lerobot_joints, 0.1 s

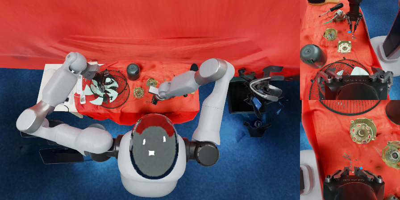R joints -140 -83 63 106 104 -18 6, 360 14 18, 7 28 -96, 97 -23 0, 14. L joints 12 -12 25 -102 -21 19 84, 389 271 208, -4 -47 -88, -100 9 0, 100. Camera -33 10 1287, 30 1 -95, 5 -100 0
{"right_j1.pos": -139.9, "right_j2.pos": -82.9, "right_j3.pos": 63.2, "right_j4.pos": 106.5, "right_j5.pos": 104.2, "right_j6.pos": -17.7, "right_j7.pos": 5.8, "right_grip.pos": 14, "left_j1.pos": 12.0, "left_j2.pos": -12.4, "left_j3.pos": 25.1, "left_j4.pos": -102.0, "left_j5.pos": -21.4, "left_j6.pos": 18.5, "left_j7.pos": 83.7, "left_grip.pos": 98}

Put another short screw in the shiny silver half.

{"right_j1.pos": -141.3, "right_j2.pos": -82.5, "right_j3.pos": 63.6, "right_j4.pos": 105.7, "right_j5.pos": 103.7, "right_j6.pos": -17.7, "right_j7.pos": 6.1, "right_grip.pos": 14, "left_j1.pos": 12.0, "left_j2.pos": -12.4, "left_j3.pos": 25.1, "left_j4.pos": -102.0, "left_j5.pos": -21.4, "left_j6.pos": 18.5, "left_j7.pos": 83.7, "left_grip.pos": 98}
